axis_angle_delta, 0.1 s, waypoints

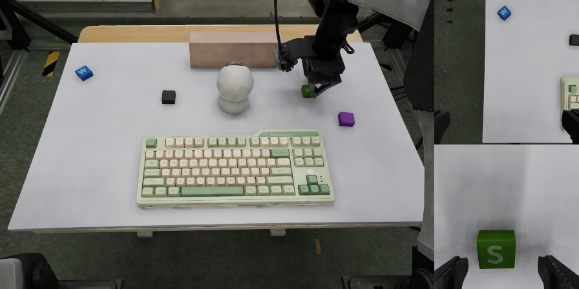R 454 -199 36, 2 0 -100, 100 3 2, 51. L 275 336 307, 49 1 -87, 1 -100 -1, 81. Camera -47 36 550, 54 -2 -84, -2 -100 1

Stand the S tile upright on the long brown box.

right position: -0.4 -0.2 -1.7; rotation: 0.14 0.71 -0.69 0.9; gripper: 5.1
